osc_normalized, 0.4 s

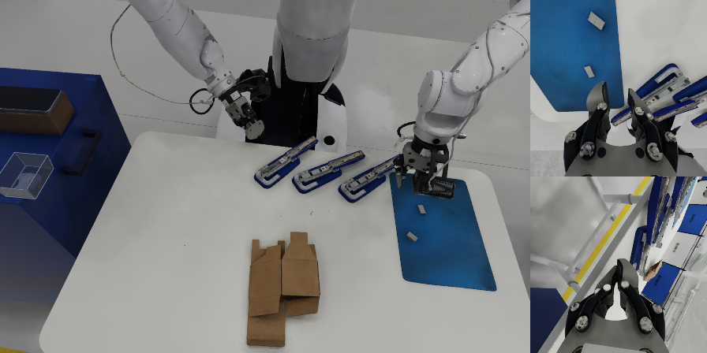R 274 -143 31, 48 61 -63, 38 50 78, 0. L 446 231 75, 20 -4 -98, -14 -99 1, 27. Camera 926 -90 729, -59 -2 -81, -7 100 3

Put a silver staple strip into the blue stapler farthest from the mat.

[0.000, 0.000, 0.000, 0.000, 0.000, 0.000, 1.00, 0.058, 0.207, -0.053, 0.011, -0.004, 0.234, 0.53]
